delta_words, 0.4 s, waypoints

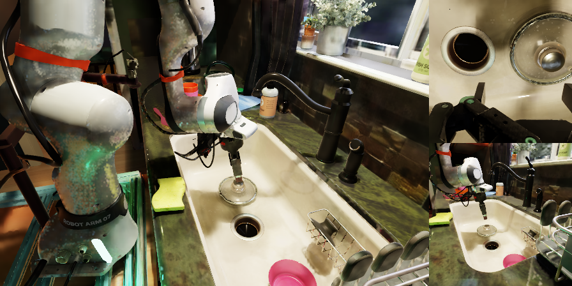R 79 521 651, 20 98 0, -5 1 100, 88. Camera 454, 0 52 85, 100 0 0

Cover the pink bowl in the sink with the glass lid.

R right 4 down 68 away 66 tipaway 3 cw 4 tipright 3 open 1
